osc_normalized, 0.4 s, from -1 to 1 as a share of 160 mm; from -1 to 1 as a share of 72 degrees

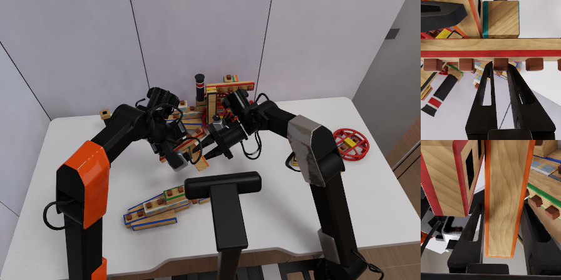R 307 25 157, -26 89 -39, -32 -46 -83, 31. L 361 80 162, 43 -33 -84, -22 87 -45, 13. Camera -175 45 830, 62 -7 -78, -11 -99 0

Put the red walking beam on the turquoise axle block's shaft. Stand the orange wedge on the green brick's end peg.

[0.003, 0.002, 0.000, 0.000, 0.001, 0.000, 1.00, -0.001, -0.003, 0.002, 0.000, 0.000, 0.000, 1.00]
